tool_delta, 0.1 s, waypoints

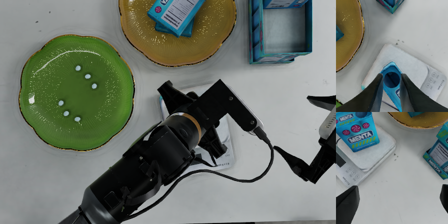R 213 647 -22, -54 77 34, 56 2 83, 99. L 47 646 8, 29 92 25, 65 0 -76, 19. Camera 805, -2 100 0, 100 2 0

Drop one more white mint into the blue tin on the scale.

R500500500500500499501 L497499501500498499501
